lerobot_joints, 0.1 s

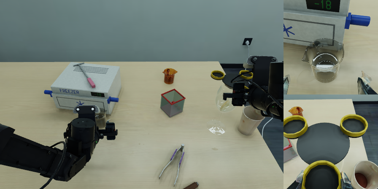R joints 7 73 60 -16 7 4, 412 -269 235, 86 0 -51, -1 -100 -1, 42. L joints -23 101 37 43 -21 -8, 436 191 68, 92 0 -38, 1 -100 2, 81. Camera -34 30 605, 76 0 -65, -1 -100 0
{"right_j1.pos": 7.1, "right_j2.pos": 72.7, "right_j3.pos": 60.3, "right_j4.pos": -15.9, "right_j5.pos": 6.7, "right_j6.pos": 4.3, "right_grip.pos": 48, "left_j1.pos": -23.0, "left_j2.pos": 101.5, "left_j3.pos": 36.6, "left_j4.pos": 43.4, "left_j5.pos": -20.7, "left_j6.pos": -8.4, "left_grip.pos": 93}

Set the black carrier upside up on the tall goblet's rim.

{"right_j1.pos": 7.2, "right_j2.pos": 72.9, "right_j3.pos": 58.7, "right_j4.pos": -13.5, "right_j5.pos": 6.6, "right_j6.pos": 4.6, "right_grip.pos": 0, "left_j1.pos": -21.9, "left_j2.pos": 107.8, "left_j3.pos": 39.5, "left_j4.pos": 44.8, "left_j5.pos": -19.4, "left_j6.pos": -7.3, "left_grip.pos": 93}
